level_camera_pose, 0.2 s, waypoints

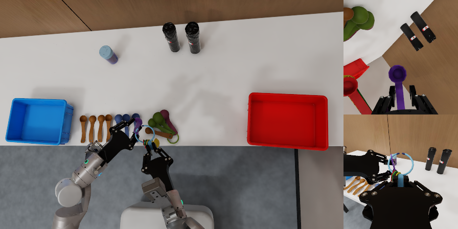R -173 662 28, -38 24 89, 92 1 39, 11. L -232 685 97, 60 32 73, -51 -56 66, 26. Camera 861, -16 97 18, 99 17 0
R457666257462524589592501539011 L442671274560532573449444566026

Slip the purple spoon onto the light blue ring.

R457666257462524589592501539000 L439670271560532573450444566027
